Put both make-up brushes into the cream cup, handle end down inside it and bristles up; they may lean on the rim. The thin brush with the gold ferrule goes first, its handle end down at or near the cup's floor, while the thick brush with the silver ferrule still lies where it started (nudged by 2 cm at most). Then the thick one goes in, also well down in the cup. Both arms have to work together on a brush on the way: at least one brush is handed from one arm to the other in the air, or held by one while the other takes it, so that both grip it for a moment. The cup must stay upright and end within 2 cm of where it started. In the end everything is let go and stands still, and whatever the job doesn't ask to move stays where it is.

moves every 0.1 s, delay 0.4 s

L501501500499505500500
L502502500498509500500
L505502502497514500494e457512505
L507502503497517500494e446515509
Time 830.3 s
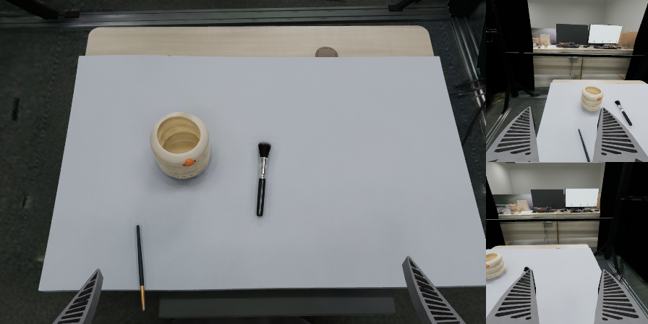C567 R570627272501536593600500499119e548576111 L441632269502540592600498499119e452576108

L510503503497519501493
L508505503496519502500
L507505503496519502494
L508504503497519502500
L507504503497518502494
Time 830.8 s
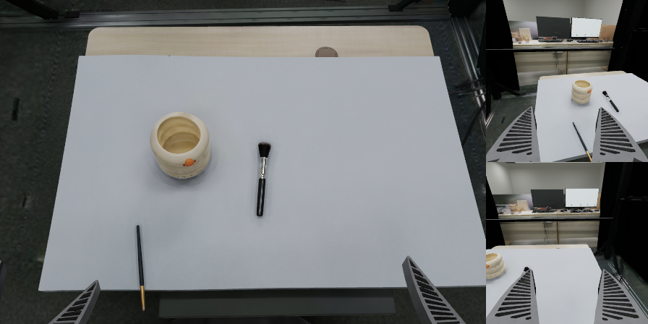C567 R570627272501536593600500499119e548576111 L442634268521545587597498478112e438580111

L506504503496518502500
L505505502496519503494
L504505502497519503500
L504505502498518504494
L504505503498518504500
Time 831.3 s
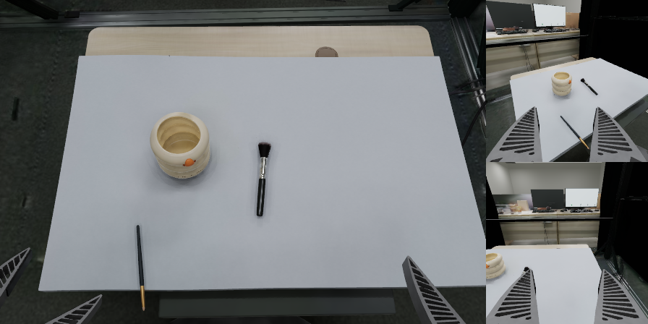C567 R570627272501536593600500499119e548576111 L445637268546552572585498447103e415587122

L504505503498519504494
L504505503498519504500e461477544
L504505503498519505494e463471545
L503508501498519506495
L503506501499519505493
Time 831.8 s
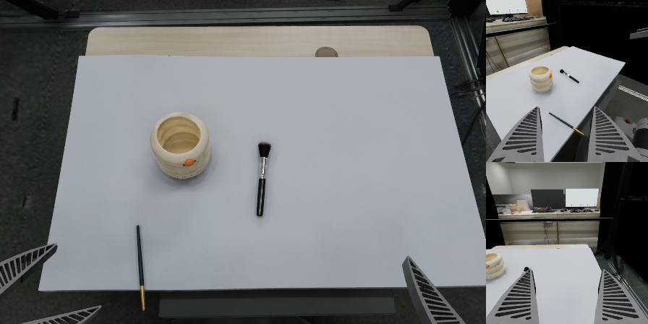C567 R570627272501536593600500499119e548576111 L448641268563559550563498423093e395585140

L502505503500518505500e479469548
L502505504500518505494e481462550
L501508502500519506500
L501506504501519506494
L501503506501518506495
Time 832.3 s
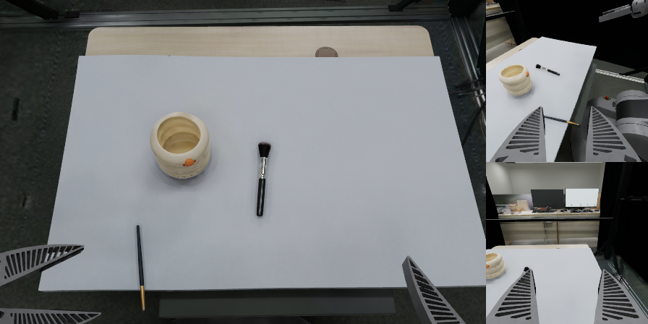C567 R570627272501536593600500499119e548576111 L450645267571566525534498406082e381575163

L500502508502518506493e501473550
L500500511504518506495e503484545
L498497515505518505494
L500497518506518505495
L505497519506517504493
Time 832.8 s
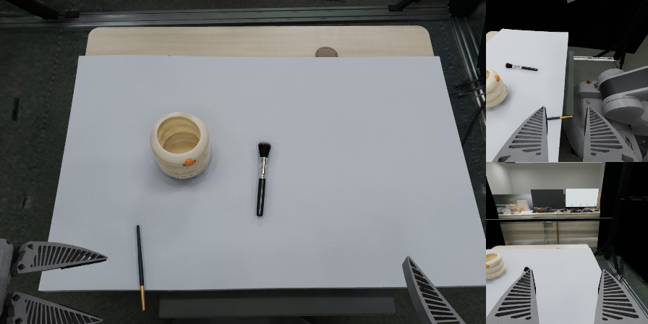C567 R570627272501536593600500499119e548576111 L453652265569572498502496400071e376562187

L501495521507517505495
L499495523508518505493
L500495523509519505495
L503496523509520505493e514480543
L505496523509520504495
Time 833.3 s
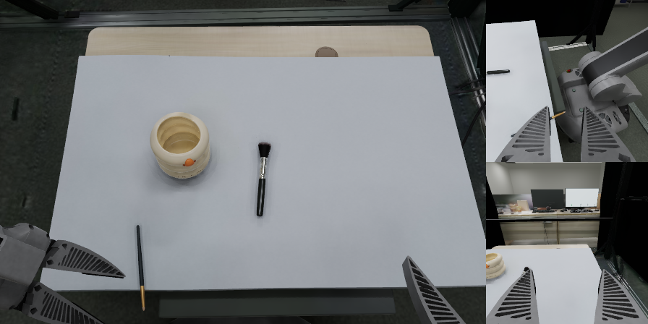C567 R570627272501536593600500499119e548576111 L455659262559577477470494405060e378560208

L506498522509519503493
L506503514507518503495
L506506510506518503493
L505509507506519504495
L506510506506519504494
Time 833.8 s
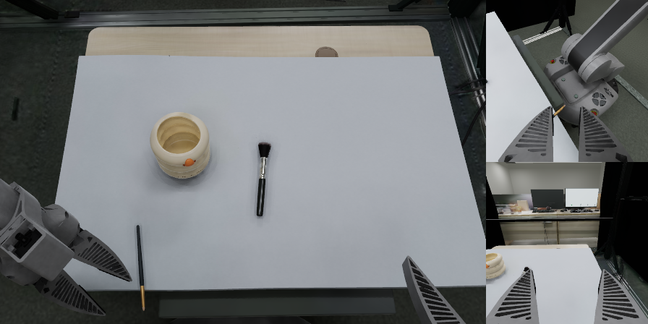C567 R570627272501536593600500499119e548576111 L455663265543584466441497419048e384553227

L506511505506518503500
L506512504506518502500
L506514501505519502500e521495521
L506514500505517502500e521492520
L506506510506514501500
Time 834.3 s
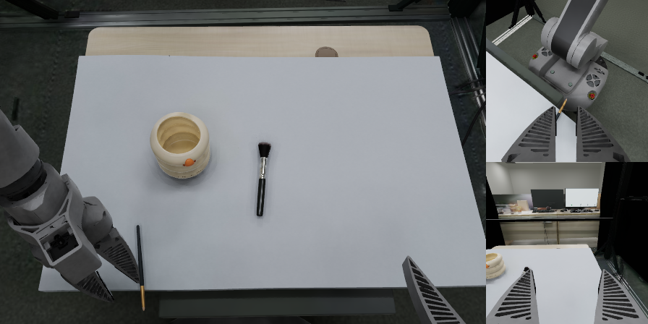C567 R570627272501536593600500499119e548576111 L457668267525589463418499442037e393551240

L505506506505512501500
L504507502503510501500
L504506500502508500500e512490510
L502506500502506500500e512487510
L503500509504506500500
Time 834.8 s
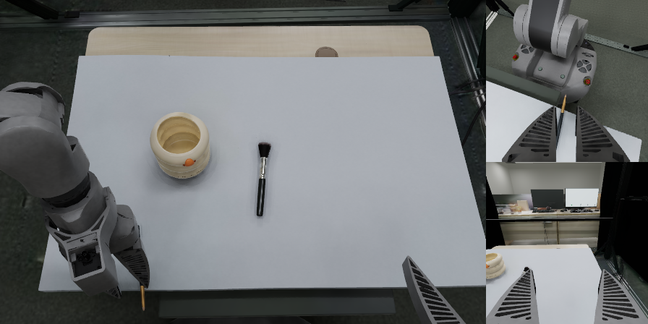C567 R570627272501536593600500499119e548576111 L458675268511593466405500468036e401550248

L503502506503506500500
L503505501502506500500
L502503500501504500500e510489507
L501502499e508489506
L503495507
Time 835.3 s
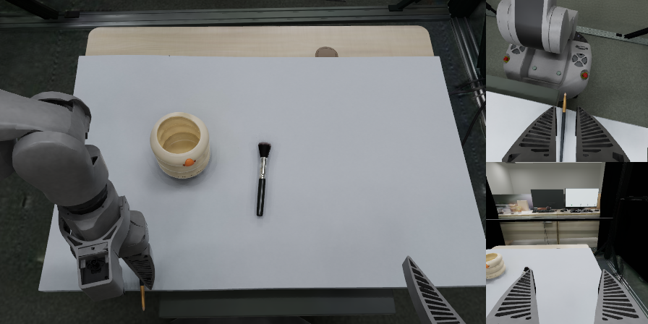C567 R570627272501536593600500499119e548576111 L459678268507595468402500479036e405548252

L503497503
L503498501
L503498500
L502499500
hold
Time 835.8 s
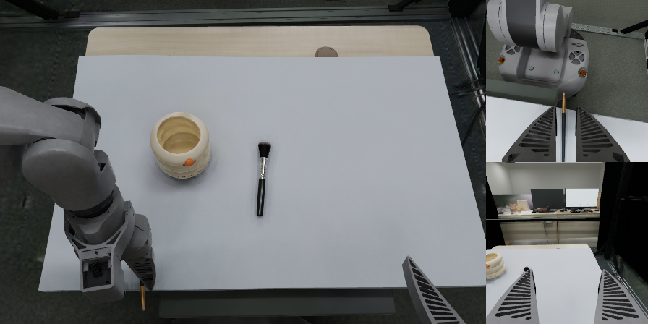C567 R570627272501536593600500499119e548576111 L459680268504595469401499484036e408546254

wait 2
L501502500
L502504499
L501505498
L500506498e506495504
L499507499e508494505
L499504505
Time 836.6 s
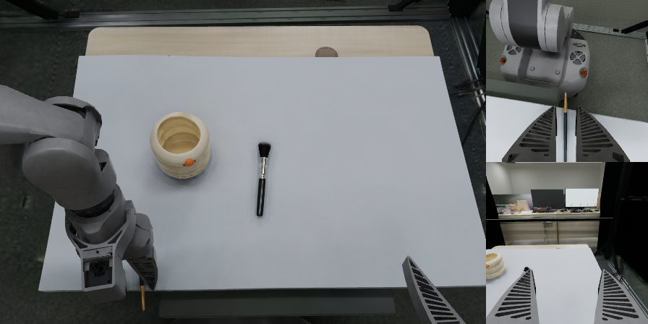C567 R570627272501536593600500499119e548576111 L460679268505595469401500484036e408546254

L499504504
L498505501
L497505499
L497506499
L496506500e506496503
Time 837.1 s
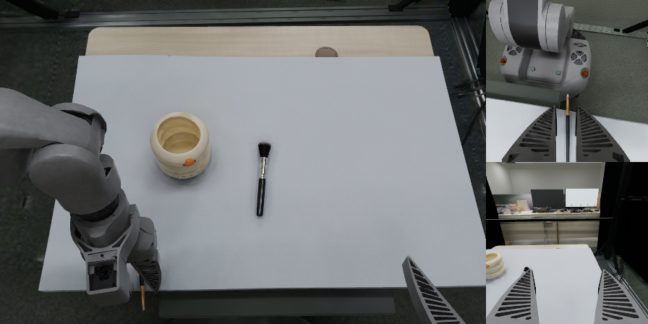C567 R570627272501536593600500499119e548576111 L461681268506595469401501484036e411545255

L496506500e506496503
L499502504
L499503502
L498504501
L497505501
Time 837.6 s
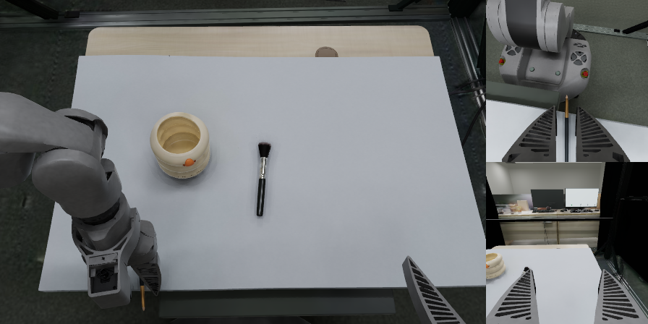C567 R570627272501536593600500499119e548576111 L461683267506595469401500484036e412545256

L497506500
L500500500
hold
L499500500
hold
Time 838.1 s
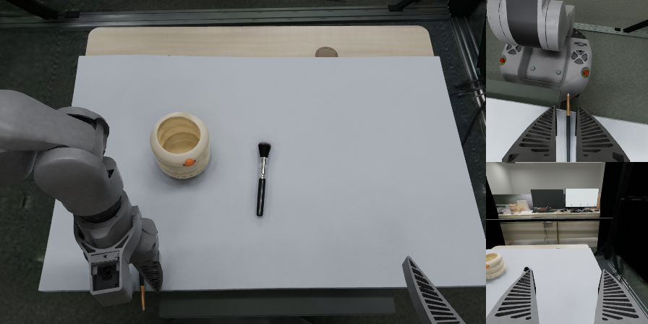C567 R570627272501536593600500499119e548576111 L461684268506595469401501484036e413545257

hold
L498501500
L498501500
hold
hold
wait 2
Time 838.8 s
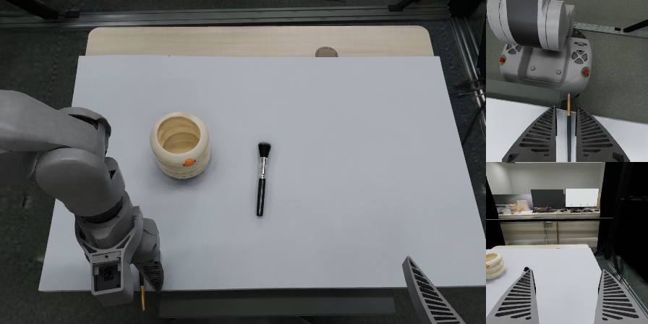C567 R570627272501536593600500499119e548576111 L462684268506595469401501484036e413545257

L498500500
L496501500
L496501500
L496501501
L496502501
L498503501
L498503500
L500500500
hold
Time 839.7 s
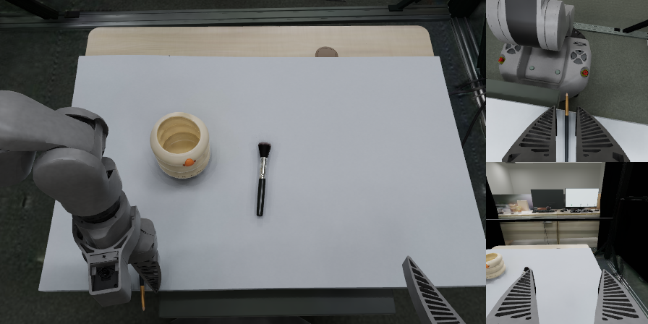C567 R570627272501536593600500499119e548576111 L461684268505595469401500484036e413545256

L499500500
L499500501
hold
hold
L499500501500500500464
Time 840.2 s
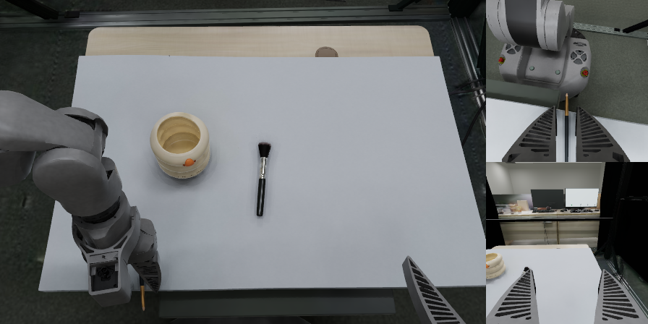C567 R570627272501536593600500499119e548576111 L461684268505595469401500484036e413545256

L499500501500500500464
L499500501500500500485
L500500500500500500495
L500500500500500500495
L500500500500500500495
L500488501499497498495
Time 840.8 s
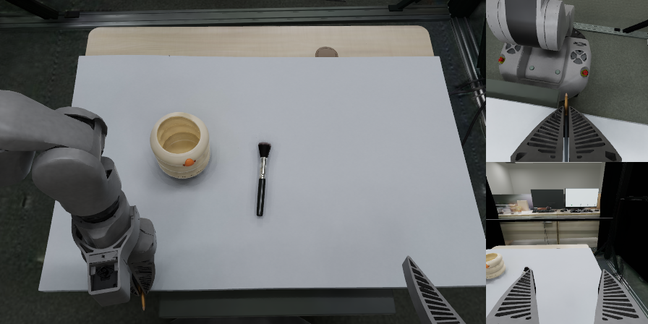C567 R570627272501536593600500499119e548576111 L460684268505595469401500484006e412544256

L501476501498495496495
L503462506497490493495
L504453510496486491495
L504449517496485490495
L504450520496485490495
L503460518497487492495
L502469515498490493495
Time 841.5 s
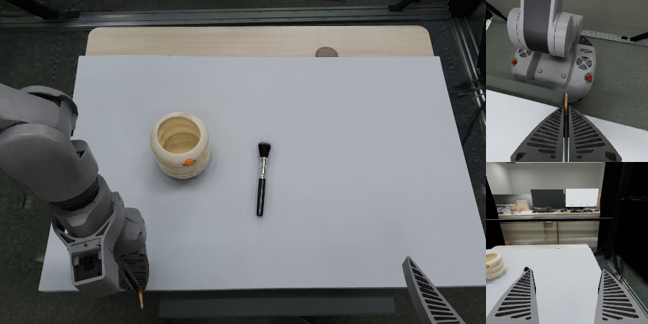C567 R570627272501536593600500499119e548576111 L461673268515593466404506473006e407540253

L502483509499495496495
L501494504e503494501
L502498501e504495502
L503497503
L503498501
